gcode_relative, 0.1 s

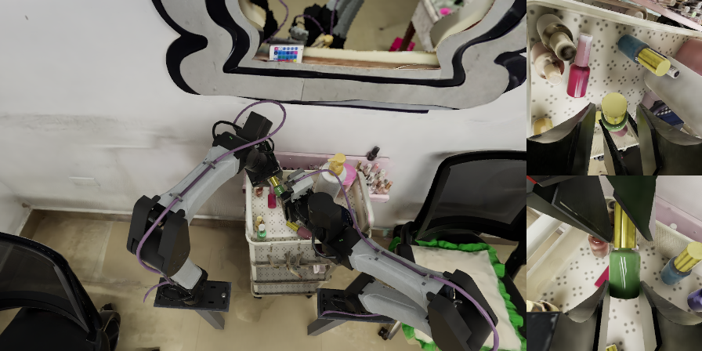R 256 -10 251, 77 57 -29, 61 -79 4, 27. L 299 24 275, 37 -35 -86, 31 -82 47, 39. Camera -158 41 1016, 53 1 -85, 6 -100 2

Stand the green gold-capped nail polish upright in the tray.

T1 G91 G1 X0.0 Y0.0 Z0.0 A0.0 B0.0 C0.0 S15.4
T2 G91 G1 X0.0 Y0.0 Z0.0 A0.0 B0.0 C0.0 S37.9
